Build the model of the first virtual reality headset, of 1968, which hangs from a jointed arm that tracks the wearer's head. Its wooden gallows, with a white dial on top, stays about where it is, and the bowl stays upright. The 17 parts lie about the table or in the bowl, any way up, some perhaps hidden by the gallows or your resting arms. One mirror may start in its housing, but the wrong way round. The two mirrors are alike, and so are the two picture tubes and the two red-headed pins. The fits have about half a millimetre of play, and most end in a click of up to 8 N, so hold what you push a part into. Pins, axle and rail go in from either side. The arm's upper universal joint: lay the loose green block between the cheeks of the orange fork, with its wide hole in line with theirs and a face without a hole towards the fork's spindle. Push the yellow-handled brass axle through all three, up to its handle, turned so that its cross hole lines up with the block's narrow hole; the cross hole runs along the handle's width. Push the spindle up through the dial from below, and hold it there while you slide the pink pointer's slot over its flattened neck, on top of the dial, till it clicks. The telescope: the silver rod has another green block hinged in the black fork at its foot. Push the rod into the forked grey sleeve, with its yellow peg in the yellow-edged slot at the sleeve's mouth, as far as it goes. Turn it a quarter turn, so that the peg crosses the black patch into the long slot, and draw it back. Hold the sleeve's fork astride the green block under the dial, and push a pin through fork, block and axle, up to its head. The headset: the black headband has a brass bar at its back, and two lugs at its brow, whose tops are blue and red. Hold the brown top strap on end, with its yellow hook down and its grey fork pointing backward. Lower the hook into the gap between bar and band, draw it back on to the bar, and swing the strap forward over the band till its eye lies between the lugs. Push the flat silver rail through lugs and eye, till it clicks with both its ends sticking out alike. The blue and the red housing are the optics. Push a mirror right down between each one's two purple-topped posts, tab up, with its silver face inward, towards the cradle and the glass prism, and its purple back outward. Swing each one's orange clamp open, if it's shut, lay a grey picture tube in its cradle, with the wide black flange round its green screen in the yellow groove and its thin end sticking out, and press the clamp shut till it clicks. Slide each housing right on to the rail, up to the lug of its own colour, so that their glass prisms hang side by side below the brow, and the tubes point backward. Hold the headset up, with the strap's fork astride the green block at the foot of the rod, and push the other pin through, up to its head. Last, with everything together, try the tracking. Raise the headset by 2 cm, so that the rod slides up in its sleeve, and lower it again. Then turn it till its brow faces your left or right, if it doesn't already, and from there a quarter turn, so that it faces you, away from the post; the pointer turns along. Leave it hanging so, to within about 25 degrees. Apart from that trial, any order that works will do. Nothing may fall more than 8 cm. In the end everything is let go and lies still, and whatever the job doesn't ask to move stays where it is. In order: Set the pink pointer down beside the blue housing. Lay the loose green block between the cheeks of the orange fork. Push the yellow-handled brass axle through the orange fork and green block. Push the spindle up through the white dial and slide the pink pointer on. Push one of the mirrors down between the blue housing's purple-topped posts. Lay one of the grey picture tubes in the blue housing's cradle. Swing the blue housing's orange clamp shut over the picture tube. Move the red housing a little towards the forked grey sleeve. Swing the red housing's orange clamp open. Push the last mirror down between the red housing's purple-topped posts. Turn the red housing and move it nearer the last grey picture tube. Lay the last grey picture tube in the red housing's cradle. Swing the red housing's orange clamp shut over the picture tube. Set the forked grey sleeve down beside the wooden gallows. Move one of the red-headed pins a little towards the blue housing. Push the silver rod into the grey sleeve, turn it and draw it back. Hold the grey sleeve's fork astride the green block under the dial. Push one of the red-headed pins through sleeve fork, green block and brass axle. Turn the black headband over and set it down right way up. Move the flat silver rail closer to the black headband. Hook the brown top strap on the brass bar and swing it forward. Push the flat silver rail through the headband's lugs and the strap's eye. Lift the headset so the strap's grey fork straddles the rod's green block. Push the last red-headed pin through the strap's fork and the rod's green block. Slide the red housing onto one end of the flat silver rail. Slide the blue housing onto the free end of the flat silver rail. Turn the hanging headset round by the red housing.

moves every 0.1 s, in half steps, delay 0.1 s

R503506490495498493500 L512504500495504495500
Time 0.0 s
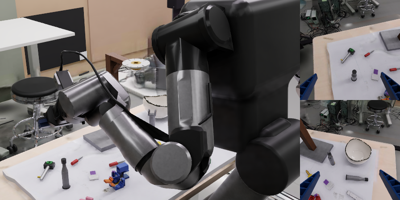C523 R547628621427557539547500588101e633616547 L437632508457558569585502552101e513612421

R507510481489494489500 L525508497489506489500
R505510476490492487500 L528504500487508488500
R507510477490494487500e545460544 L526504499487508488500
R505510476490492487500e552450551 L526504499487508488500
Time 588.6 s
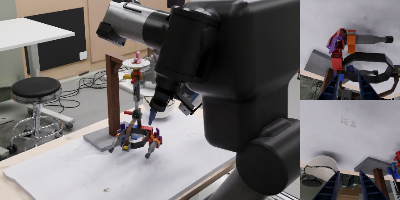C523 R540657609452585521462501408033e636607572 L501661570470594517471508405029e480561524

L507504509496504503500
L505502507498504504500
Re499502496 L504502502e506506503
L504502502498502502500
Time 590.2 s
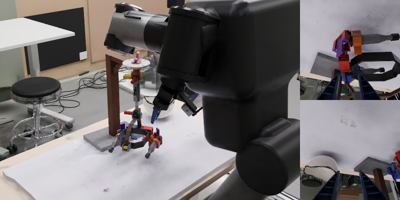C523 R540657609452585521462501408033e635607571 L503661573466593515464502407029e484569525

L506504503498502500500
Re502500500 L504504502e500516498
L506504503498502502500
Re500500500 L506504501e504516499
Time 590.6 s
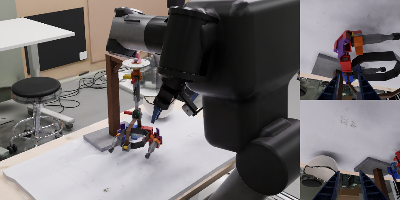C523 R540657609452585521462501408033e635607571 L504662574466593515463501407029e484571525

L504504501
hold
hold
hold
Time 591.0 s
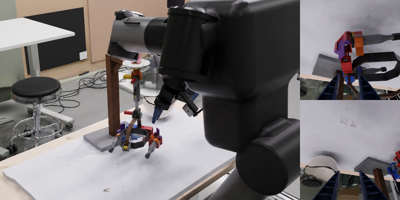C523 R540657609452585521462501408033e636607571 L504662574465593514462500407029e485573525

Le498508498
L504502502e499522494
L504502502500502500500e501524494
L504502501e501514496
hold
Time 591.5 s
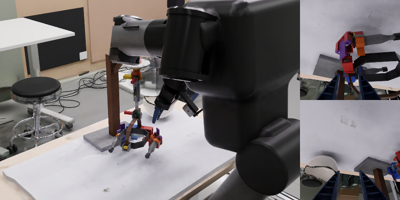C523 R540657609452585521462501408033e636607571 L504662574465593515462500408029e485576524

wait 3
L500502500
L498506502500498500500
L496510501502496498500
L496510503e501488504
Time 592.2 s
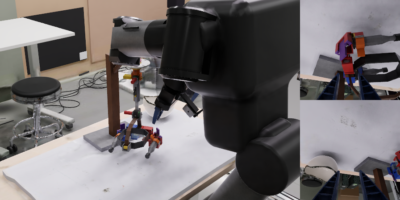C523 R540657609452585521462501408033e636607571 L505663575466593515462501407029e485576524

L494510501502496500500e501488504
L489506505
L494508503502498500500
L494510503
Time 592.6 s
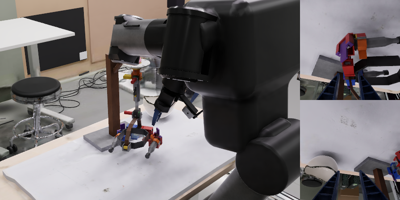C523 R540657609452585521462501408033e636607571 L504664575466593515464502407029e485576524

L494510501502496500500
L494510501
L496510501500496498500
L494510501
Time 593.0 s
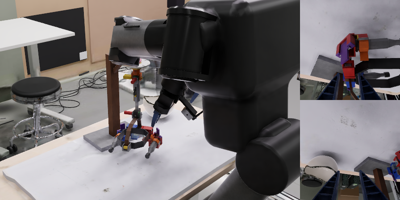C523 R540657609452585521462501408033e636607571 L503666576466593516466504406029e485577524

L494510501502496498500
L496508501
L494508501
L494508501
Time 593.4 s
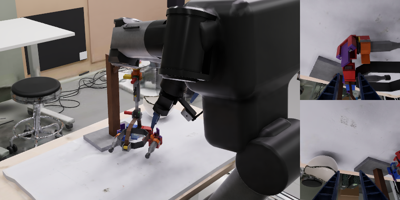C523 R540657609452585521462501408033e636607571 L503668576467593516467505406029e485578524

L494510501
L496508501
L496504499
hold
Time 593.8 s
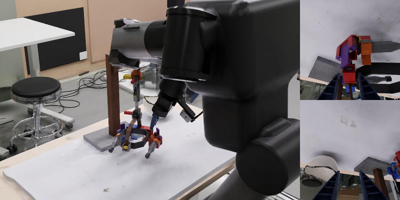C523 R540657609452585521462501408033e636607571 L502669576467593516468505406029e485578524

hold
L496504499500498500500
L496508501
L494510501500498498500
L496510501
L494510501
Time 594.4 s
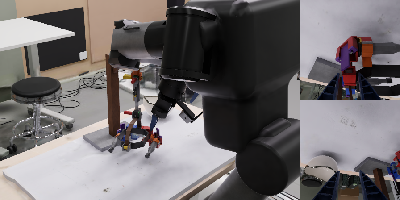C523 R540657609452585521462501408033e636607571 L502670577468593516468505405029e485579523

L494508501500498498500
L496508501e501484506
L494508501e501484506
L489504505500500500500
